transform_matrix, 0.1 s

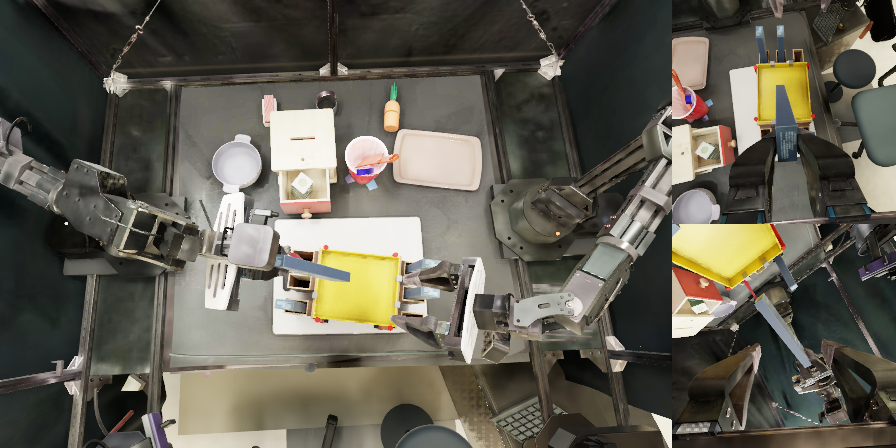R -192 -86 327, 13 82 -55, -81 41 42, 64. L -133 95 354, -9 -65 -75, -99 14 0, 11. Camera -221 20 925, 25 -1 -97, -4 -100 0
right matrix: -0.570 -0.812 0.129 -0.192 -0.394 0.408 0.824 -0.086 -0.721 0.419 -0.552 0.327; gripper: 0.064
left matrix: -0.107 -0.990 -0.093 -0.133 -0.743 0.141 -0.655 0.095 0.661 -0.001 -0.750 0.354; gripper: 0.011

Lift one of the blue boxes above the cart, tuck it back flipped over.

right matrix: -0.912 -0.394 0.112 -0.215 -0.147 0.570 0.808 -0.084 -0.382 0.721 -0.578 0.324; gripper: 0.065
left matrix: -0.109 -0.991 -0.075 -0.130 -0.888 0.131 -0.441 0.110 0.447 0.019 -0.894 0.337; gripper: 0.000
